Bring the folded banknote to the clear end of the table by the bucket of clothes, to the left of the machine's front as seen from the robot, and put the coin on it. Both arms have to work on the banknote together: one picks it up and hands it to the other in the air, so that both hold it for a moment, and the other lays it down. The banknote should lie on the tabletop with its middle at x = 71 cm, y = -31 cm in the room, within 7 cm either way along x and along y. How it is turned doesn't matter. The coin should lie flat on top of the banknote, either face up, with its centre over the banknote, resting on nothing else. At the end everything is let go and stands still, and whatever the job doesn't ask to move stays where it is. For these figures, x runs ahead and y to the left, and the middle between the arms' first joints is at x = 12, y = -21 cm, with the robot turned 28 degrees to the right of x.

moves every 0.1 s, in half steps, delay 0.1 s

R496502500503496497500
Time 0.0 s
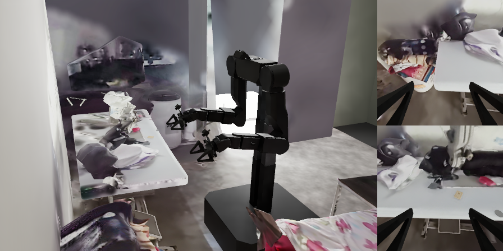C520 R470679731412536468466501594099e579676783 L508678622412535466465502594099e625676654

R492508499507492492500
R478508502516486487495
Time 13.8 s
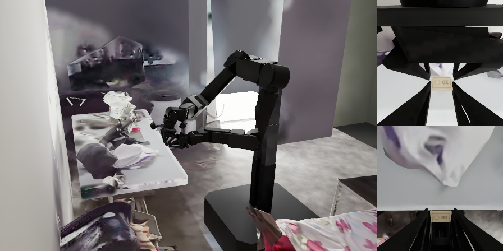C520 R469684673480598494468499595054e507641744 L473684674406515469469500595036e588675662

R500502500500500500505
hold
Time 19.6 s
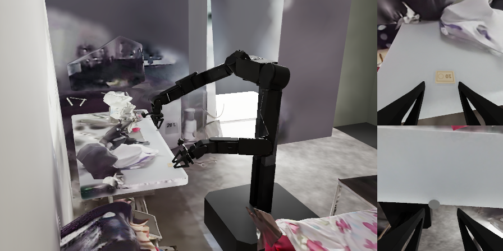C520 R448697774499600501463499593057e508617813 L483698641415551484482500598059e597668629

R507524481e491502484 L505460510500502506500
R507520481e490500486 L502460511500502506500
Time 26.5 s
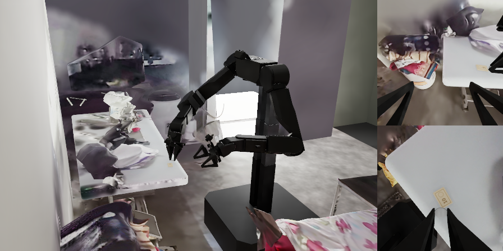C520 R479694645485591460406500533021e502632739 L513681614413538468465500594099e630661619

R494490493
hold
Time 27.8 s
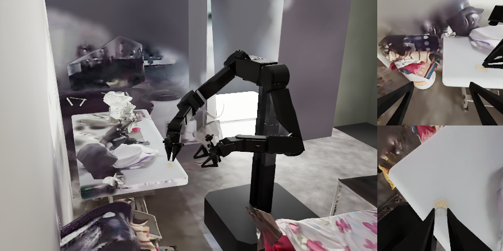C520 R478694641485590459406500533021e503631734 L513681614413538468465500594099e630661619

R497518503
R502516501
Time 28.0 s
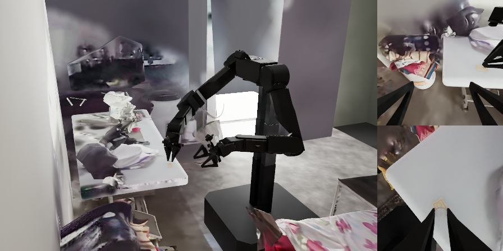C520 R477695641485590459406500534021e503631734 L513681614413538468465500594099e630661619

R504514501
R504514501
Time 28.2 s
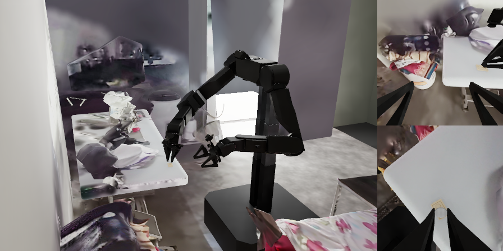C520 R477695641485590459406500534021e503631733 L513681614413538468465500594099e630661619

R504512501
R506510502
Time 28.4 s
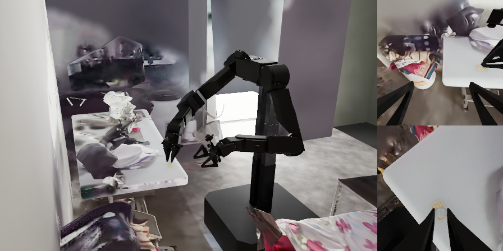C520 R476695641485590459406500534021e503631733 L513681614413538468465500594099e630661619

R508508501
R508508501
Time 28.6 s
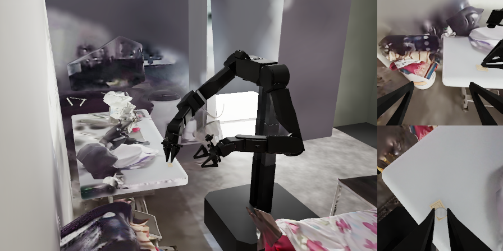C520 R476696641484590459406500534021e503631733 L513681614413538468465500594099e630661619

R508508501
R508508501
R508508501
R506506500
hold
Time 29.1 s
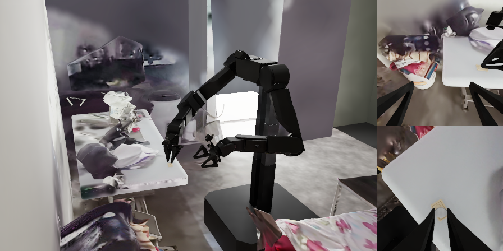C520 R477697641485590459406500534021e504631733 L513681614413538468465500594099e630661619

hold
hold
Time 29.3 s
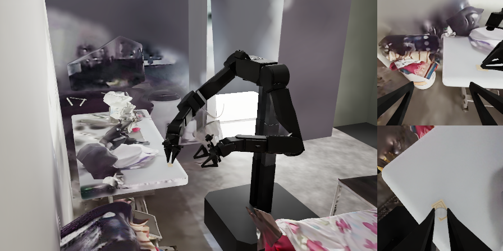C520 R477697641485590459406500534021e504631733 L513681614413538468465500594099e630661619

R500500500500500500522
R500500500500500500522
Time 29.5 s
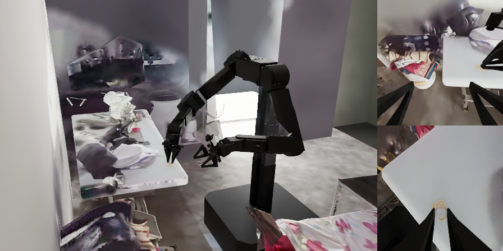C520 R477697641485590459406500534024e504631733 L513681614413538468465500594099e630661619

R500500500500500500516
hold
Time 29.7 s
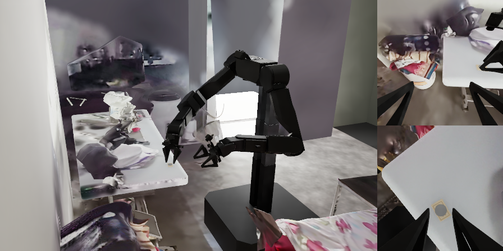C520 R477697641485590459406500534041e504631733 L513681614413538468465500594099e630661619

hold
hold
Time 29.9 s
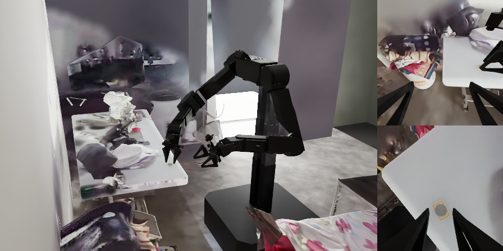C520 R477697641485590459406500534041e504631733 L513681614413538468465500594099e630661619

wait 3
R499494502
R499486502
R502466511500500500519
R503446520497500501520
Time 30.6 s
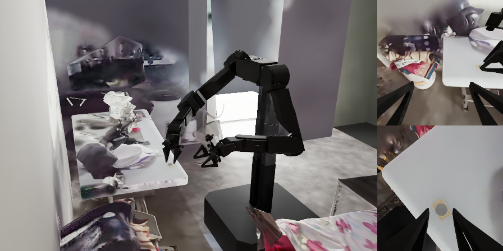C520 R479695641486591461406500534050e503631734 L513681614413538468465500594099e630661619

R508432531496498500520
R495434554497502501511
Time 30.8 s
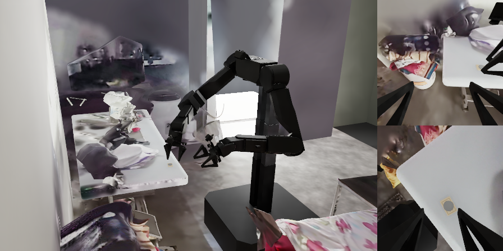C520 R482691641486591460405500532062e503631736 L513681614413538468465500594099e630661619

R495442543495502502506
R500452528
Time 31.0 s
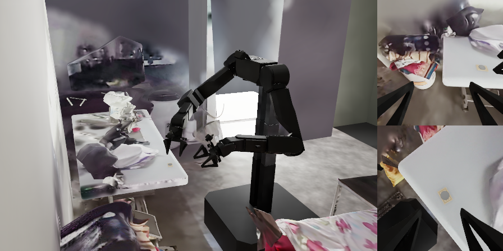C520 R482685647485591460406499534069e501631742 L513681614413538468465500594099e630661619

R500470513
R492482510
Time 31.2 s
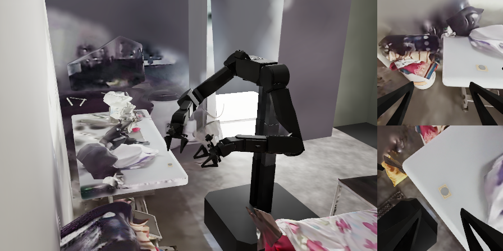C520 R483683647486590459405499532069e500631744 L513681614413538468465500594099e630661619

R485492512
R482492513
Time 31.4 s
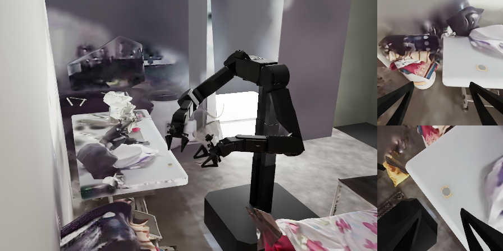C520 R484683647486590459405499532069e500631745 L513681614413538468465500594099e630661619

R482492513
R482492513
R488492508
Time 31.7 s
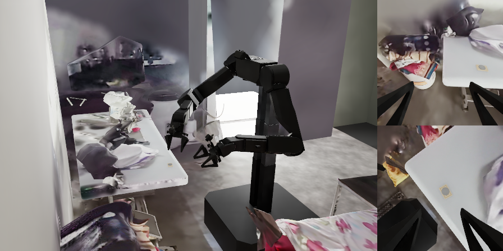C520 R483683648485590459405499532069e500631745 L513681614413538468465500594099e630661619

R493492502
R499494497
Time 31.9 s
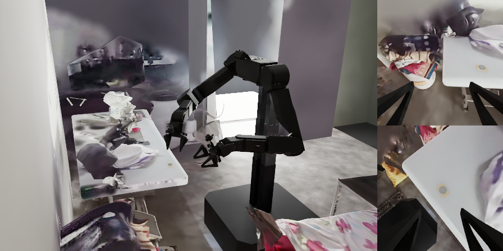C520 R482682649485590459406499533069e499631746 L513681614413538468465500594099e630661619

hold
hold
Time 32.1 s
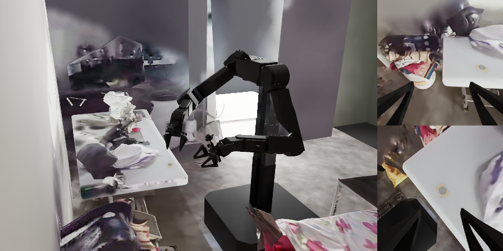C520 R482682649485590459406499533069e499631746 L513681614413538468465500594099e630661619

hold
hold
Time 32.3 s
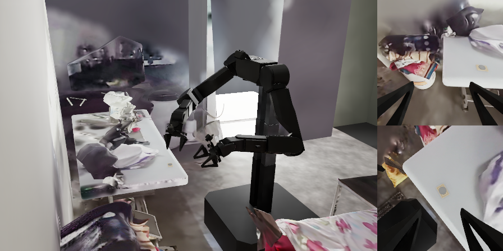C520 R482682649485590459406499533069e499631746 L513681614413538468465500594099e630661619

hold
hold
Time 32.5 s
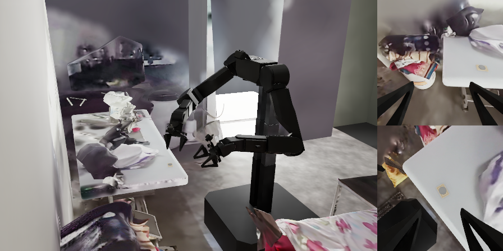C520 R482682649485590459406499533069e499631746 L513681614413538468465500594099e630661619

hold
hold
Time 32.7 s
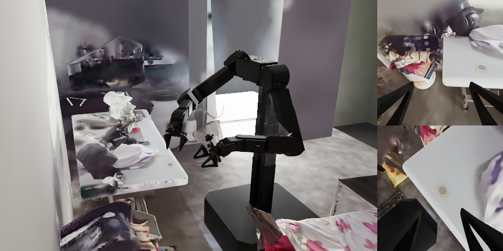C520 R482682649485590459406499533069e499631746 L513681614413538468465500594099e630661619

hold
hold
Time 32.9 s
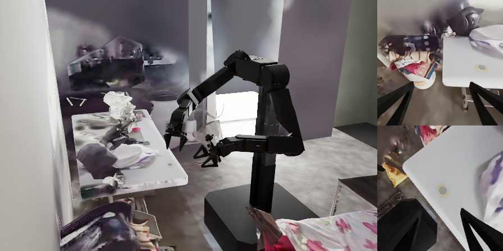C520 R482682649485590459406499533069e499631746 L513681614413538468465500594099e630661619

hold
hold
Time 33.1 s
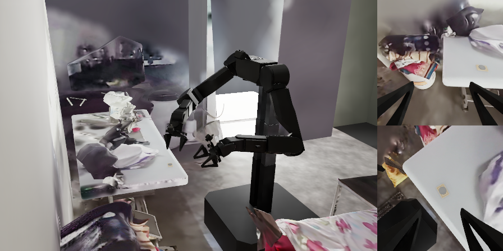C520 R482682649485590459406499533069e499631746 L513681614413538468465500594099e630661619

hold
